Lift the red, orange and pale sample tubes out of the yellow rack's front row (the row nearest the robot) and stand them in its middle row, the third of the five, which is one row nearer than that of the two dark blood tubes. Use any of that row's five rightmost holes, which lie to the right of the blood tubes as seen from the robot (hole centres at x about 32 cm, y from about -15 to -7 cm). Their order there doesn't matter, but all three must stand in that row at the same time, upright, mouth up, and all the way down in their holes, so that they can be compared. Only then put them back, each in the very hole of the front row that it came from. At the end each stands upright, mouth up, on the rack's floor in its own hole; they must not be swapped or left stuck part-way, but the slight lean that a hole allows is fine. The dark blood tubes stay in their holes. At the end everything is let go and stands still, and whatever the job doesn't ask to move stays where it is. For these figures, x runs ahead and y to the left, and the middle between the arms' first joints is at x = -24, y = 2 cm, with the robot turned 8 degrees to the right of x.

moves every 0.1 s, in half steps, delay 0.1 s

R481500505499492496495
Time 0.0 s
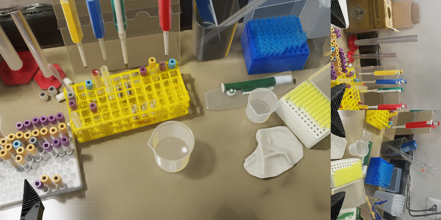C565 R577657321470558575592496539095e584648202 L433653299497523597600504503095e443634150

R462500508495484493495
R443500513494474489486
R432500518494470487488
R447500516495478491491
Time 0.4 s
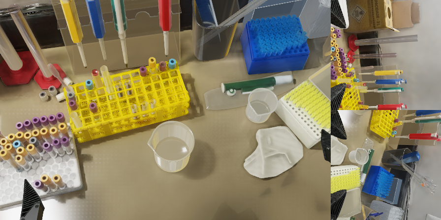C565 R568657322464563569586493551087e591646208 L433653299497523597600504503095e443634150

R447498516496476489487
R435502516494472487490
R447498514496476489493
R447500516495476491487
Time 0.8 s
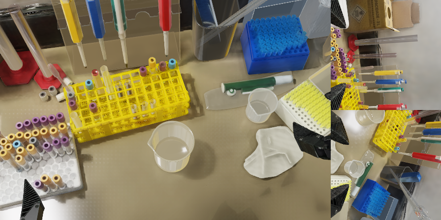C565 R557658325458569559575490565073e600643220 L433653299497523597600504503095e443634150

R438504519494472489490
R449502516496478489492
R451500517498478490487
R437506517494472489490
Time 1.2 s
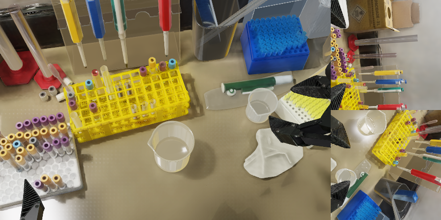C565 R546659328453574549562488577061e604639234 L433653299497523597600504503095e443634150

R449502516496478489492
R451502519498478490488
R438508519494472489490e484476574
R449506516495478491492
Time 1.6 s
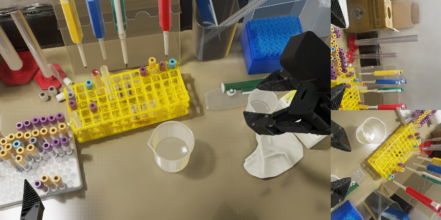C565 R534661330451579536546488588049e604634247 L433653299497523597600504503095e443634150

R448504520498478490487
R437512517494474489489
R449508516495478491492
R447508518497478491488
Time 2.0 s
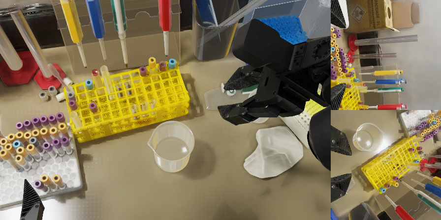C565 R523664332452584524530490595036e600629260 L433653299497523597600504503095e443634150

R438514519496474489490
R445512516496478489493
R447512516496478489494
R439518517494474489500
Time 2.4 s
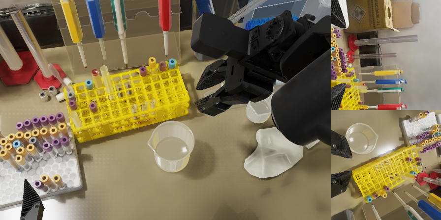C565 R512668335455588513513492599025e593624271 L433653299497523597600504503095e443634150

R447516516495478491500
R451514517497480491500
R453516513495480491500
R456516511495482493500
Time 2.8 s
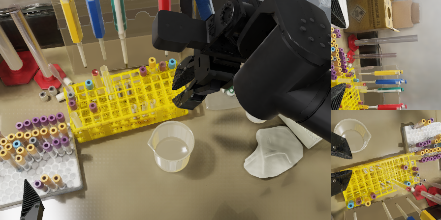C565 R502672338460592503497495600022e584620278 L433653299497523597600504503095e443634150

R464512511497486495500
R477508505499492496500
R481506503499494496500
R483506503498494498500
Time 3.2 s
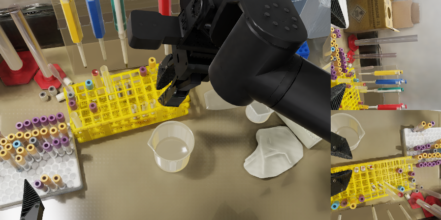C565 R496674339463593498488498599022e576618282 L433653299497523597600504503095e443634150

R483506505498494498500
R488506502498494498500
R488504502498494498500
R490504502
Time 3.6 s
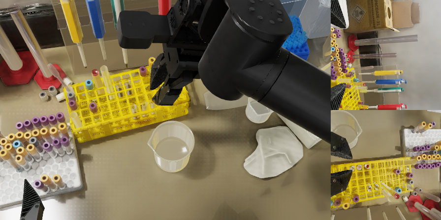C565 R493676340465593495484499599022e572616284 L433653299497523597600504503095e443634150

R488504502498496498500
R488506500498494498500
R492502501
hold
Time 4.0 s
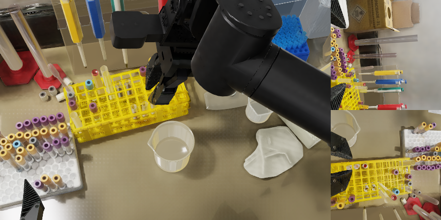C565 R491677341466594493481500598022e570615285 L433653299497523597600504503095e443634150

hold
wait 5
R503522505500496500500
R507540509
R511546508498496500500
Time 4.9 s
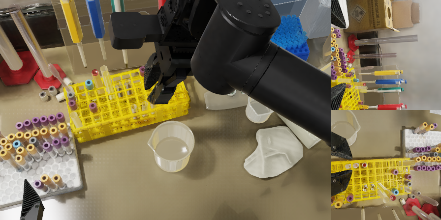C565 R491679342466594493478499598022e569615285 L433653299497523597600504503095e443634150

R507538505
R507530505500496498500
R504518503
R502516500
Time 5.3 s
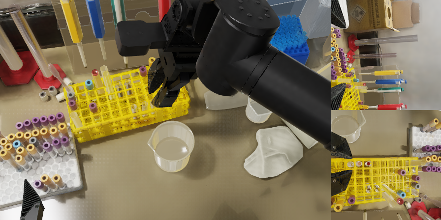C565 R493685343467594491475500597022e568617284 L433653299497523597600504503095e443634150

R500516500
R500516498
R500516500
R502514500
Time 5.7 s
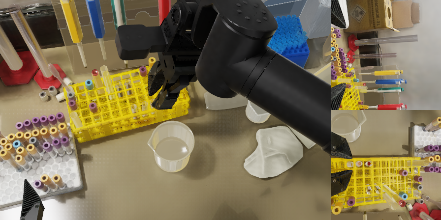C565 R492688343467594492475500597022e567617284 L433653299497523597600504503095e443634150

R502514498
R502514498
R502510500
R500506500e504494503
